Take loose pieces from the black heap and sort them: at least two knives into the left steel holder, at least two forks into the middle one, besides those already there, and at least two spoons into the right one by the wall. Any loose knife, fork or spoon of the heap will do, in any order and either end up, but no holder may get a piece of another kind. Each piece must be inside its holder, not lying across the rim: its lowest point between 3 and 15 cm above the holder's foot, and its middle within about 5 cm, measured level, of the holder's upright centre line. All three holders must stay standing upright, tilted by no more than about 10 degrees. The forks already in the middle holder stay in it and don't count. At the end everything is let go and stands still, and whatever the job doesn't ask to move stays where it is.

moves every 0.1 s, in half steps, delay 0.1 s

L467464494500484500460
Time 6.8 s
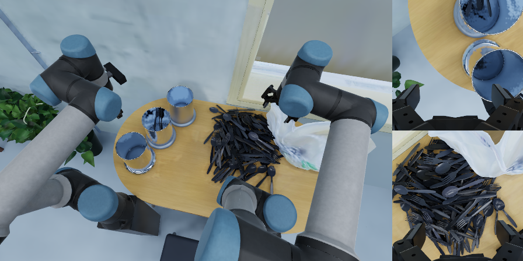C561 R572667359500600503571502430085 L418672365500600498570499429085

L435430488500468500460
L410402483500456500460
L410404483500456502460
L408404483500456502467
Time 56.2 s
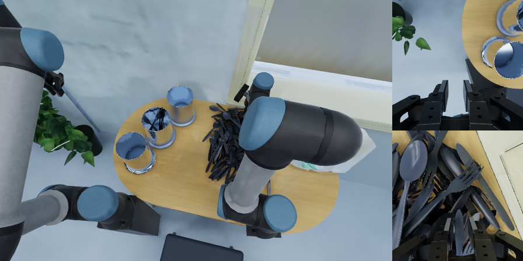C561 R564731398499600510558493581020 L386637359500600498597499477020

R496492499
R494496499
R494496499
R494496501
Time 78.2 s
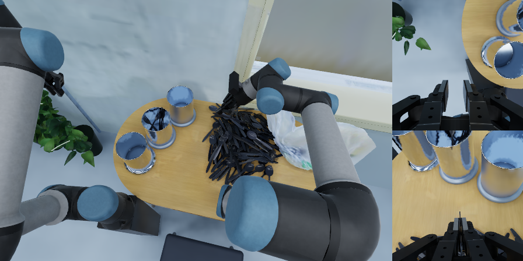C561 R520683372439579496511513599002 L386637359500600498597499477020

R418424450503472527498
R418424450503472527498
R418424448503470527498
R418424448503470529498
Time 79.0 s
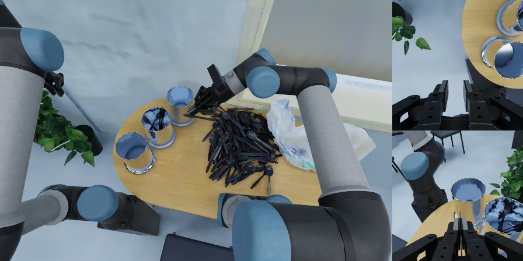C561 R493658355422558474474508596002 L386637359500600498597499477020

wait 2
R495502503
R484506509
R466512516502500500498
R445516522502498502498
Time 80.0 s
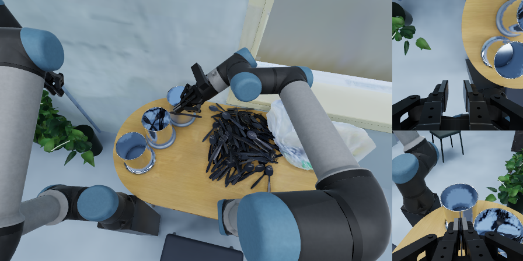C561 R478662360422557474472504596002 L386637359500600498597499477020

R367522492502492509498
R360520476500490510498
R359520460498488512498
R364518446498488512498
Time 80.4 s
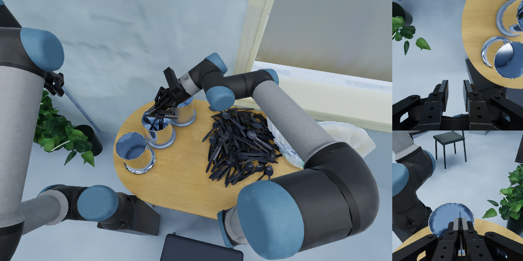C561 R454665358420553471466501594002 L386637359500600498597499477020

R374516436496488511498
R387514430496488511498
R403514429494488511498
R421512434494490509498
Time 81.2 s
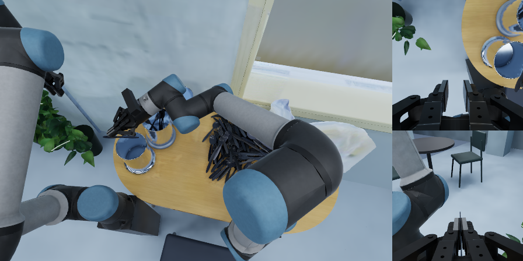C561 R422668338419542459455499589002 L386637359500600498597499477020

R500506500
R500506500
R500504500
hold
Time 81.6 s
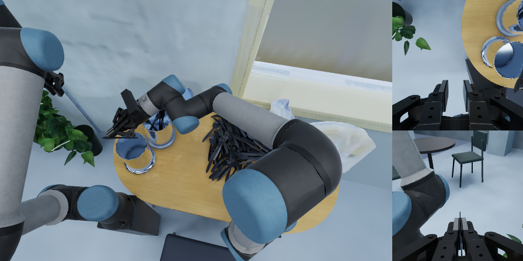C561 R421668338419542459454499589002 L386637359500600498597499477020

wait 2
R502520502
R505568507497494504498
R510624510495490507498
R517656509492486511498
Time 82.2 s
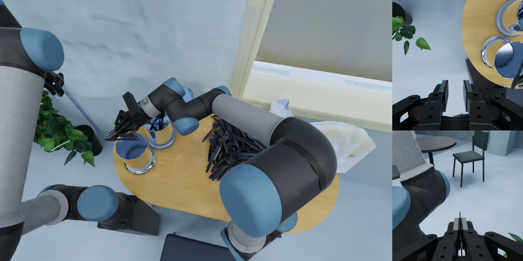C561 R422675338420541457453500588002 L386637359500600498597499477020

R520648502494490511498
R516604499496492509498
R508550499
R504512503
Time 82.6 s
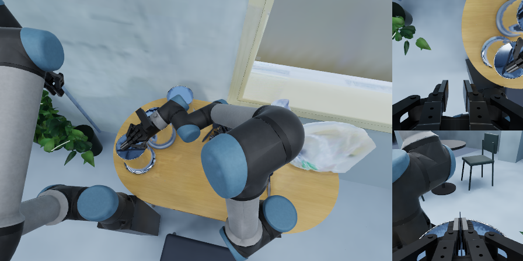C561 R425699339420534450447500585002 L386637359500600498597499477020

hold
hold
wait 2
R500496502500500500524
R500494502500500500524
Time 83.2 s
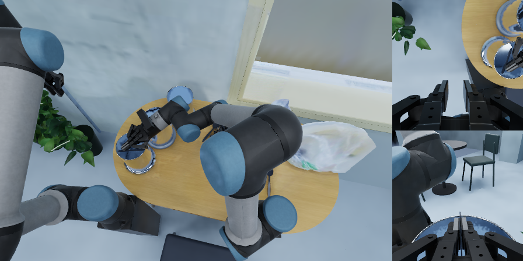C561 R425700339420534450447500585002 L386637359500600498597499477020

R509472508500500500523
R520450512500500500511
R531426520
R536420523
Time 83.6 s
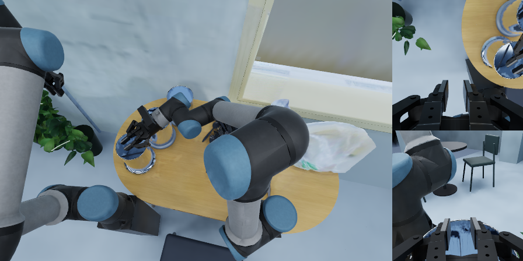C561 R426696340421534450447501585026 L386637359500600498597499477020

R542412528
R544408528
R529438520
R513472508
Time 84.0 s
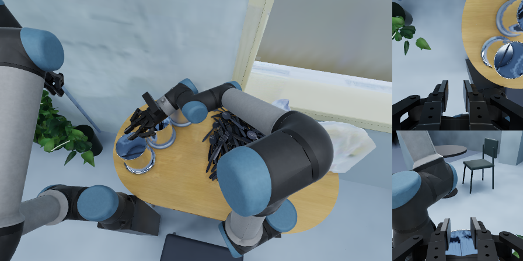C561 R434680345421534450447501585026 L386637359500600498597499477020

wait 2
R508500499500502498500
R530504504500506490500
R566512508498514479500
R602520511496520467500
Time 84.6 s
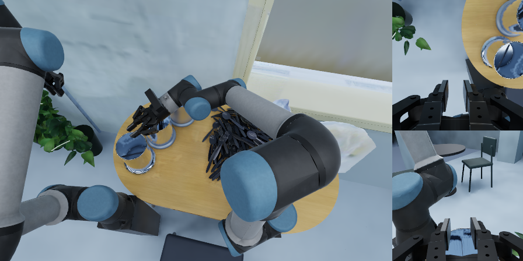C561 R438678346421537452449503586026 L386637359500600498597499477020

R633530508494530456500
R658540505491538448500
R677552498491548441500
R693564491489556437500
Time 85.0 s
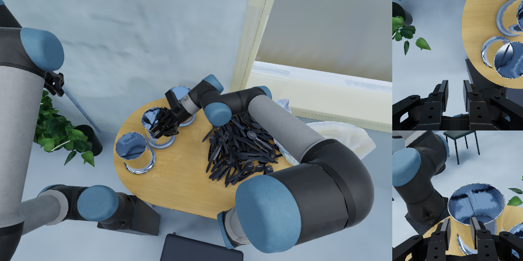C561 R459683347424554462465516592026 L386637359500600498597499477020

R701574480488564435500
R707582471486572434500
R702586462486578434500
R696590455487582437500
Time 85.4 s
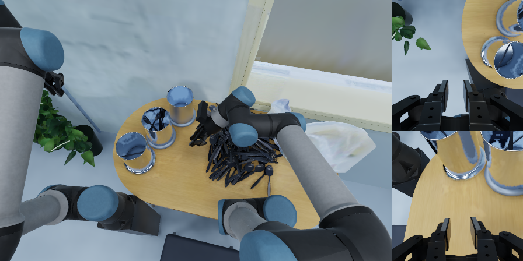C561 R499698343445582486519529594026 L386637359500600498597499477020

R684588449489584441500
R669584446492582446500
R649574444493576452500
R626566446495568458500
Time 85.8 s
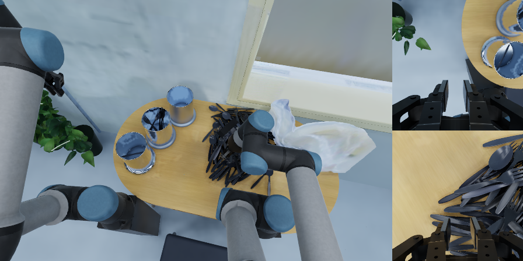C561 R532714334475597501571518568026 L386637359500600498597499477020

R602554454496558465500
R576540463499544473500
R545524478499528484500
R520510490499512494500
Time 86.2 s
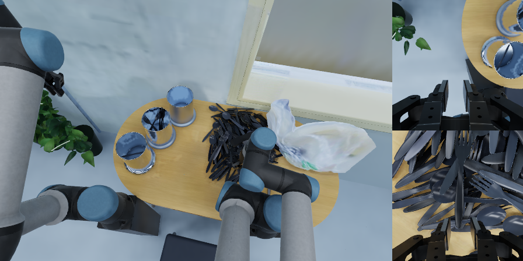C561 R549723326497600503592501539026 L386637359500600498597499477020

R505504497
hold
hold
hold
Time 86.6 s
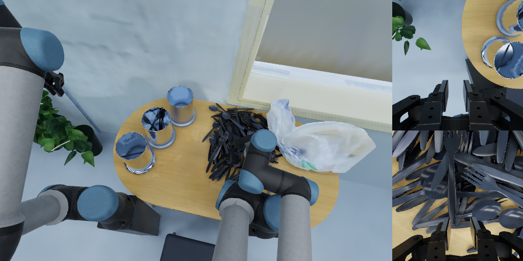C561 R551724326499600503593500536026 L386637359500600498597499477020

R498502500
R496504501
R496504501
R496504501
R496504501
R496506501
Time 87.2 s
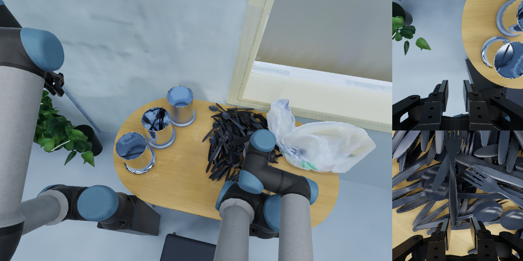C561 R550724326499600503593500536026 L386637359500600498597499477020

R496506501
R496504501
R496504501
R496504501
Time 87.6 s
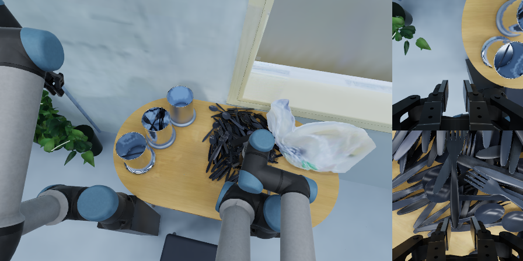C561 R550725326499600503593500536026 L386637359500600498597499477020

R495504503
R495504503
R496506501
R496504501
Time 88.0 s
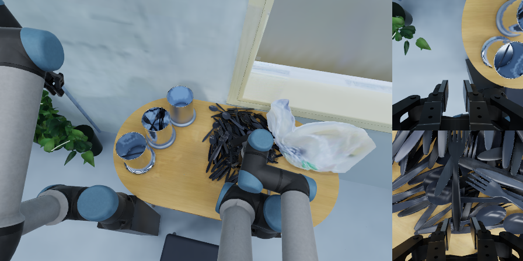C561 R549726327499600503593500536026 L386637359500600498597499477020

R496504501
R496504501
R495504503
R495504503
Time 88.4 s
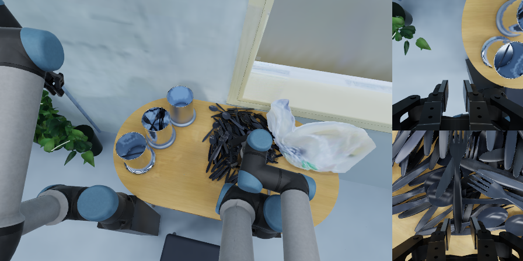C561 R548726327499600503593500536026 L386637359500600498597499477020

R496504501
R498504502
R498504502
R498504502
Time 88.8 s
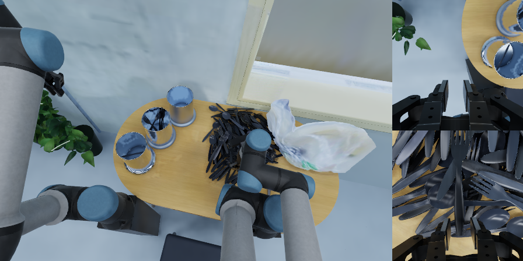C561 R548727328499600503593500536026 L386637359500600498597499477020

R498506500
R498506498
R500508498
R500506500
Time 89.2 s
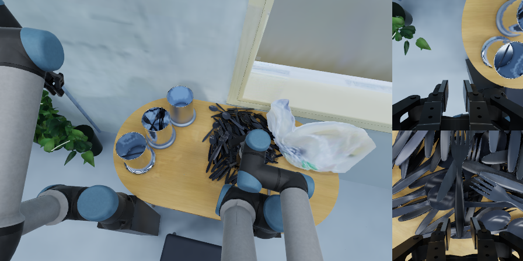C561 R548728328499600503593500536026 L386637359500600498597499477020

R500508500
R498506500
R498508500
R500506500
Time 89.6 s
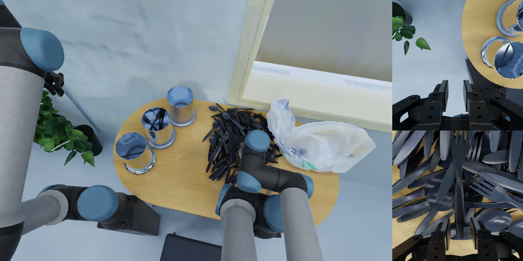C561 R547729328499600503593500536026 L386637359500600498597499477020

R500508498
R500506498
R500506500
R500506500
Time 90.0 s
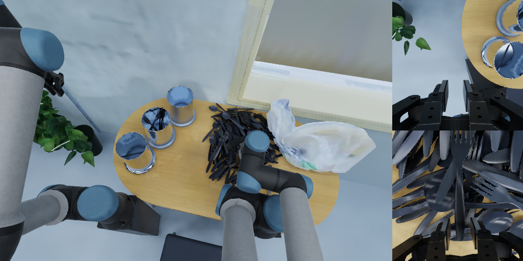C561 R548730328499600503593500536026 L386637359500600498597499477020

R500508500
R498504500
hold
hold
